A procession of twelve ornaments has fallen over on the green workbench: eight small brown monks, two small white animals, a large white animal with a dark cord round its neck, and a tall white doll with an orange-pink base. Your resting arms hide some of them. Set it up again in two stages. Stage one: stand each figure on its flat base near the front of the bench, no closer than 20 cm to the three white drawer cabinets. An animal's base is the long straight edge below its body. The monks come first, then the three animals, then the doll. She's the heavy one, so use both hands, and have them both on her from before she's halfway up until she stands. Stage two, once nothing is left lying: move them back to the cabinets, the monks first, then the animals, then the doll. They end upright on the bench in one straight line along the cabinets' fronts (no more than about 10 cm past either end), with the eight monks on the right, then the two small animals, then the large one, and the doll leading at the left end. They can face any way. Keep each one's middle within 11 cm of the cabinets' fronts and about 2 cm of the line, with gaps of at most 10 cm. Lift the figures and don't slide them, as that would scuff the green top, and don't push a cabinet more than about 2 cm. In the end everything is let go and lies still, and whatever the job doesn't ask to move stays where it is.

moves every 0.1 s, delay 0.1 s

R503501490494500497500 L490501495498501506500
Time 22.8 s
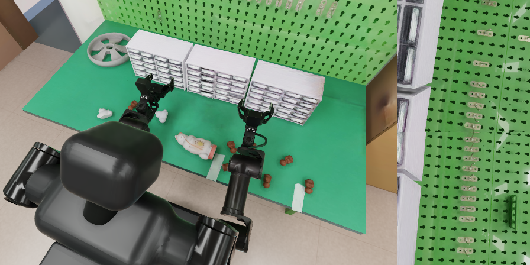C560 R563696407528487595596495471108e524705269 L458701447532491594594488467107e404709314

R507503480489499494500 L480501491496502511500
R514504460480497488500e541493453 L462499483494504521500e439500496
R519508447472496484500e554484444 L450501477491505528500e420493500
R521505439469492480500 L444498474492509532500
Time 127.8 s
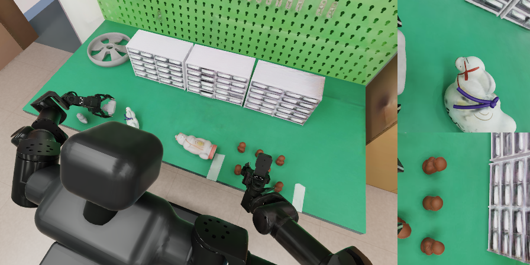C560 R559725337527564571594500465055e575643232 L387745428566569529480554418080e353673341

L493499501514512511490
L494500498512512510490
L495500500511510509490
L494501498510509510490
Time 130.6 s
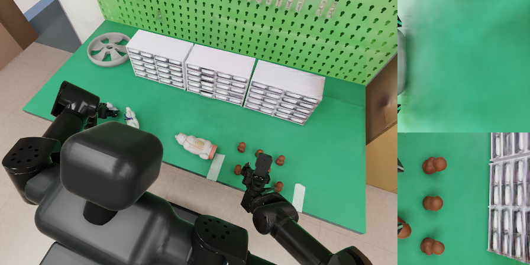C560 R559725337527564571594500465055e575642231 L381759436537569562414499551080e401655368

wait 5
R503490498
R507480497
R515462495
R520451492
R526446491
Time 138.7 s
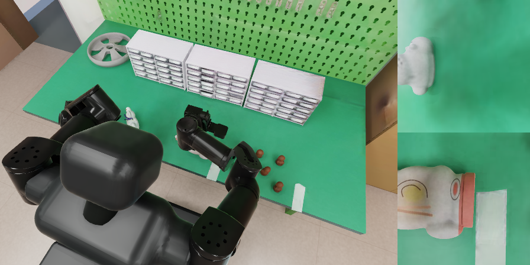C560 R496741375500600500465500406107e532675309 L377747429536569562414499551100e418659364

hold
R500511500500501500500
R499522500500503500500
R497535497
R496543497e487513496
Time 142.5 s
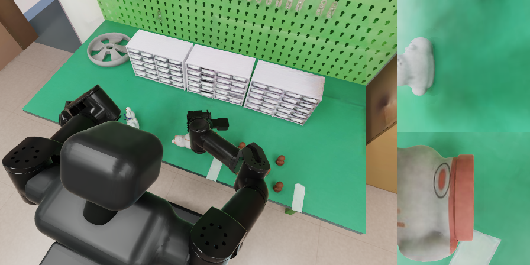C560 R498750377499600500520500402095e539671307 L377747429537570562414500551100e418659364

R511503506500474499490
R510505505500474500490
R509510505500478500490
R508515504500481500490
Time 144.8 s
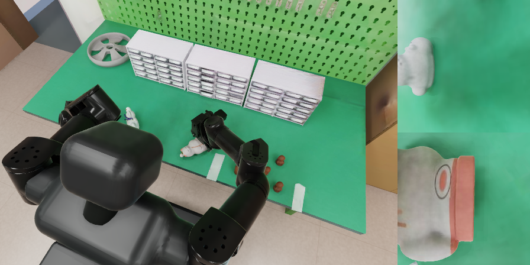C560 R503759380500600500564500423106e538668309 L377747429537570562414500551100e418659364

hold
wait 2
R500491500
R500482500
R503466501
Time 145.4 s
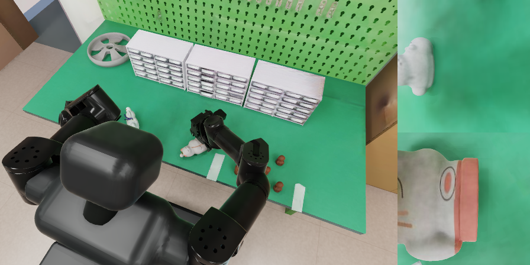C560 R502756379499600499564500423107e540666309 L377747429537570562414500551100e418659364

R504456500
R516454494505498498500
R527457486509495497500
R541461476512493495500
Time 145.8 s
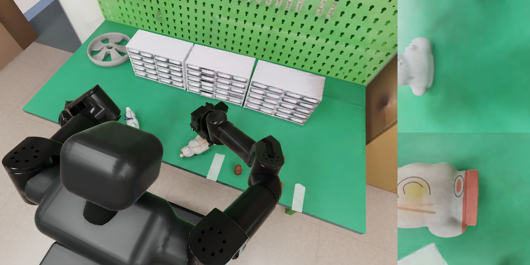C560 R506739376501600505567503426107e551660302 L377747429537570562414500551100e418659364

R548462470514492493500
R552465467514492492500
R552466465514492492500
R552467464514492491500
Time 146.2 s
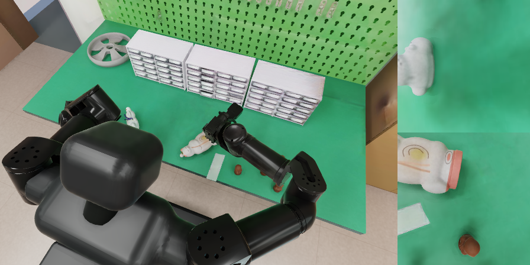C560 R524724364509596527578510438107e569651282 L377747429537570562414500551100e418659364

R553468464514493491500
R552469463513493490500
R554470462513494489500
R554471461513494489500e500480417
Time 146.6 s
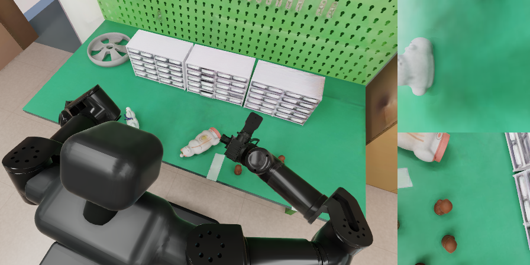C560 R543711351517586548587511451107e576642253 L377747429537570562414500551100e418659364

R555472460513494488500
R555477458513495488500
R555479457512495488500
R544485464508497490500
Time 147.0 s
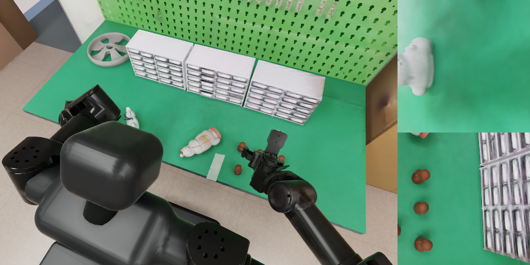C560 R564699337522570568593505465107e572634224 L377747429537570562414500551100e418659364

R534490471506500492500
R517495485503500496500
R507501492e496492495
R500502498e500494501
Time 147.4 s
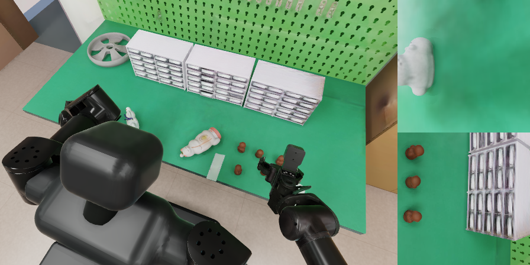C560 R572696331527564572594500465107e566629211 L377747429537570562414500551100e418659364

R500503497
R500502498
hold
hold
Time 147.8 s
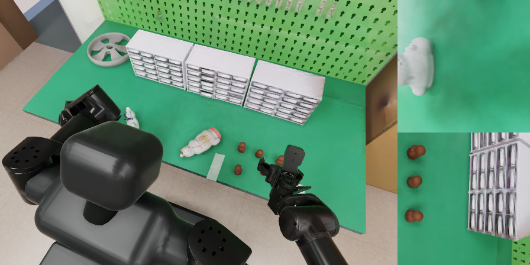C560 R572697330527565571594500465107e566628211 L377747429537570562414500551100e418659364

R500499500e500499500
R498500501e501499502
R497500503499498499500e502498504
R494500505499496499500e504497507
R492501507498496498500e505497509
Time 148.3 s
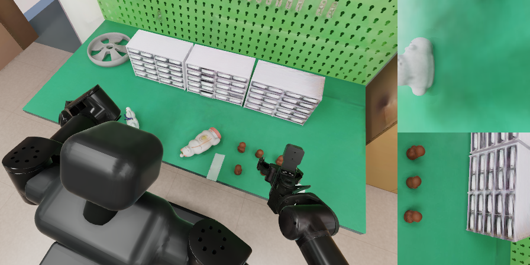C560 R571696331526565572595499468107e567627213 L377747429537570562414500551100e418659364

R490502508498495498500e507497512
R486503510498494499500e507497513
R484504510497493498500e508498515
R482505511497493499500e508500516
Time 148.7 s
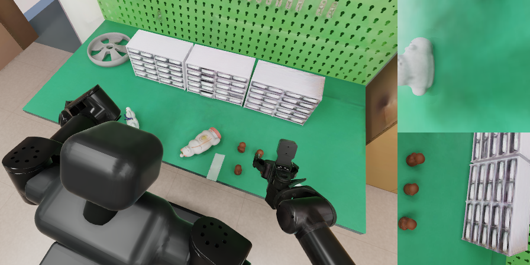C560 R566696335522566572597495475107e569626217 L377747429537570562414500551100e418659364

R479504512498492499500e508501517
R477505513498492500500e508503517
R475506513499492500500e508506518
R473506513499492501500e508509517
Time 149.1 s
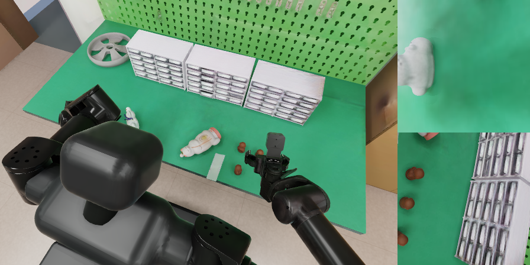C560 R558696342515566574599493486107e572627224 L377747429537570562414500551100e418659364

R472507512499493502500e507511517
R472505512500493503500e506514515
R473506509500494504500e505516513
R476503510501495504500e504518511
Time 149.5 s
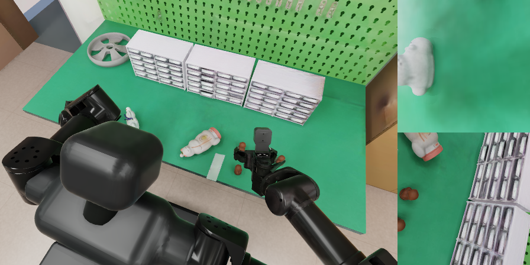C560 R547697346506566575600496496107e575632230 L377747429537570562414500551100e418659364

R479501509501496504500e503519509
R482498509502498504500e501520506
R488496509503499504500e500521502
R491499505502500504500e498525498
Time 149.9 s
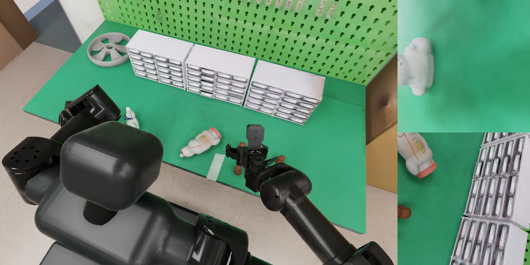C560 R540694351500562578600501499107e575639232 L377747429537570562414500551100e418659364

R496507498500502505500e495528493
R502509495500504506500e493527488
R508510492499506505500e492521485
R513508490499506504500e492517484
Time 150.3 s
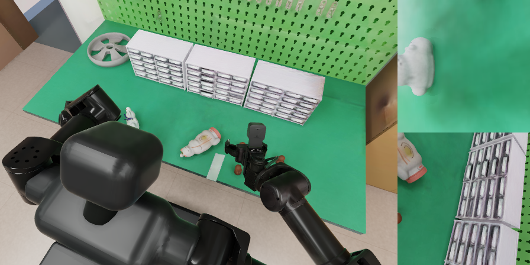C560 R541694351500561579600506495107e574646229 L377747429537570562414500551100e418659364

R518505490500507503500e491514482
R522507487499508502500e490511481
R525508484498508501500e490508480
R528507483498508500500e489505479
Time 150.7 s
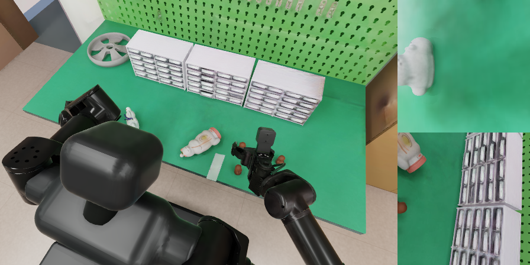C560 R549694347506560579599508486107e570651222 L377747429537570562414500551100e418659364

R529508481498508499500e489503479
R528507479498508499500e489501479
R527507478497508499500e490499481
R526506479496507498500e491497483
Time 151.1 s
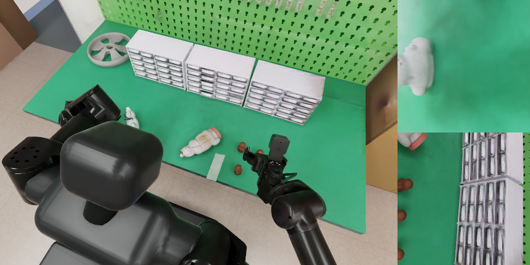C560 R561695340516561577597506475107e566651215 L377747429537570562414500551100e418659364

R524505480497507498500e492496485
R522504481497506498500e492496486
R518504483497505498500e493496488
R515503486498504498500e494496491
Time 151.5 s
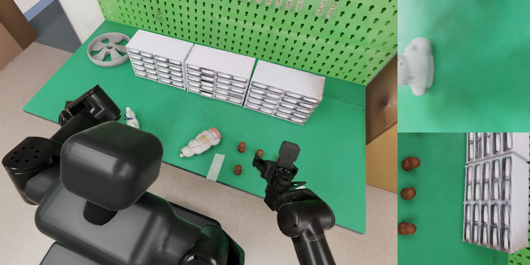C560 R569696333524563574595502468107e564650210 L377747429537570562414500551100e418659364

R511503489498503499500e496497493
R506502493e497498496
R503501496e499499498
R502501498
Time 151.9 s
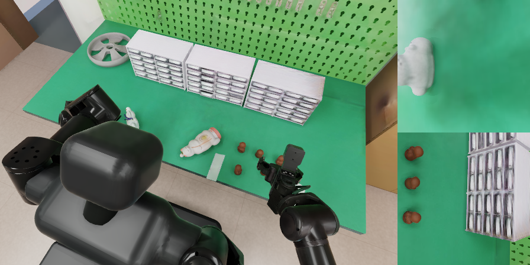C560 R572696331526564572594500465107e563649208 L377747429537570562414500551100e418659364

R501502498
R501501499
R501501499
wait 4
R494503505496496495500 L503497502497505497500
R488505510492492491500 L506494504494510495500
R476508518485483486500 L505485509492515494500
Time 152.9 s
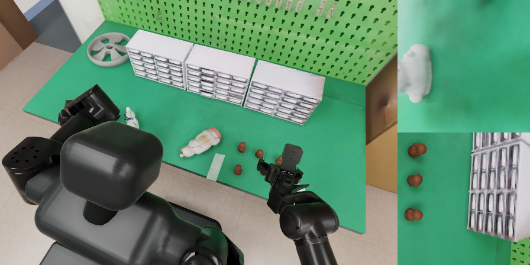C560 R570697332528567569595492470107e566645215 L379747429544571555418506557100e415659365

R468512524480478482500 L507481510491519492500
R465511529480474480500 L498478505502516494500
R463513529479472481500 L491478495511512496500
R464514528479472483500 L485482484514508497500
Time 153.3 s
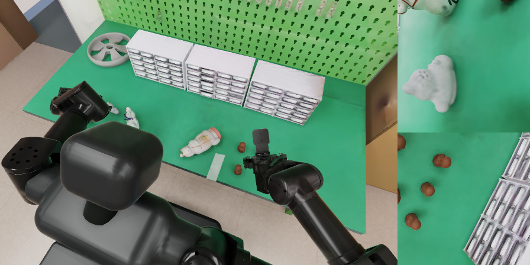C560 R558703341525579556593464508107e576631241 L381738429562566542436512576100e405657367

R465515528479471483500 L483482482517507497500e474500502
R465516527480470485500 L481490481518502499500e474503500
R464516528480469486500 L480495484520497500500
R464517527480469488500 L482504484520495503500
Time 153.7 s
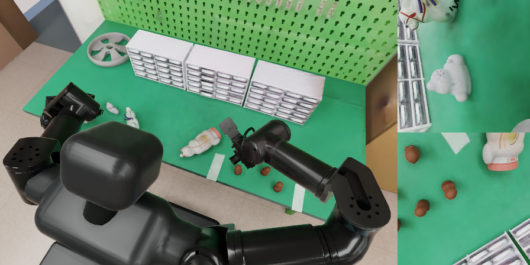C560 R545710351522589541571457556107e571618275 L375732423566551555440491580100e397661366

R464517527481469489500 L480510484521493505500
R465518526482469491500 L484508491518502504500e469525487
R465520524482469492500 L488505498514511504500e459522484
R466521524482468494500 L488496505514514503500
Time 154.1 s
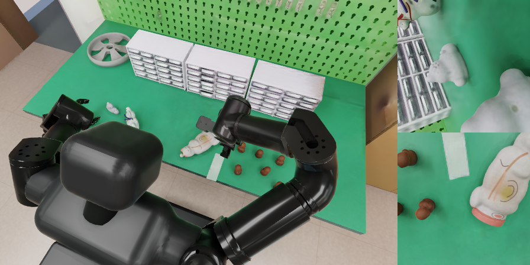C560 R531717362518595524533471590107e556612299 L370734420565539565444466576100e387670361

R467521524482467495500 L492497504511516503500
R470520525483467496500 L493496501512513501500
R469521525483467498500 L494495496513511499500
R470524524484468500500 L495494488514507496500
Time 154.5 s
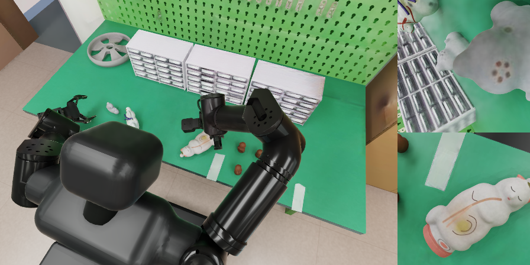C560 R517725372514599506484496599107e541614313 L368732422577528557460452578100e374679351

R469526524484468501500e477544524 L495491483515503493500
R471527521485471502500e480554520 L498485481516503492500
R471529518486475505500 L500479481516503493500
R480526510491484504500 L502469481518504495500e476513464
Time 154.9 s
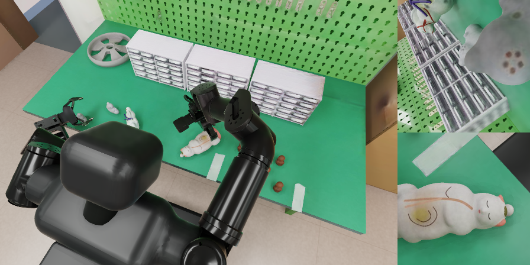C560 R506734381512599490443515581107e531629321 L367725415581505558457439566100e365687338

R488523504496492502500 L505463481520505495500
R494513499498496501500e499524499 L506473478514506497500
R496505499e506517497 L505476488510503495500
R497502499 L504487491501502496500
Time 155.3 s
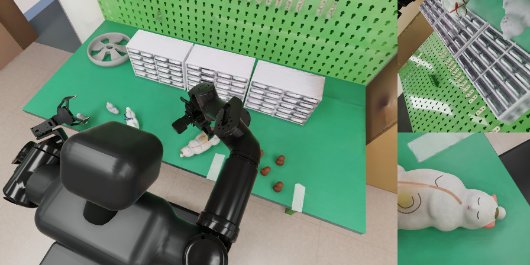C560 R503739383512599488437517576107e527639323 L370712409584486553455429554100e356689327

R499502498 L504494496494500497500
R500500499 L508503492484501496500
Re505509497 L511504491478502494500
Re506512497 L516506487471503491500e455457466
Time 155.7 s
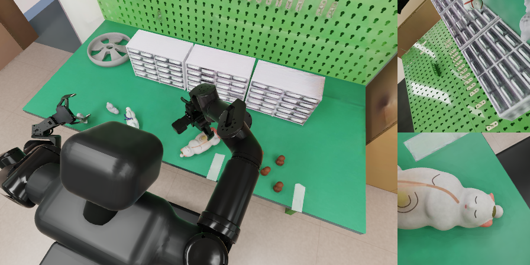C560 R504739383512599488437517576107e528641323 L372709409581488557447444564100e343681317

R497502498 L520504487467501488500e460449475
L521502485467500486500
L522504485466500486500
L521506486469499487500
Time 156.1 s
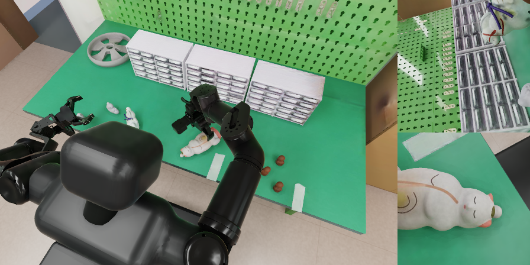C560 R503740382511599488437516576107e530644322 L378709407578498563437492577100e330662310

Re504512496 L521507487472499489500
Re505513496 L519507488471497487500
R499502499 L519503490471494485500
L518499491470492483500
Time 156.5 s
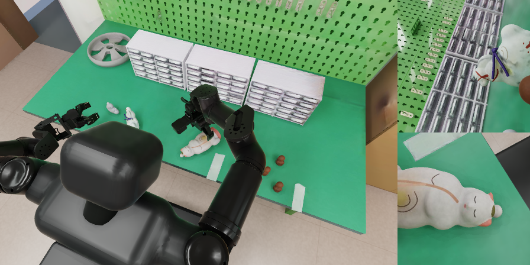C560 R503740382510599487437516576107e531646321 L385712403574511566436537567100e325649308

L519498492469491481500
L520497493470490481500
Re503510497 L521498492471489481500
Re503511497 L521499493472487480500
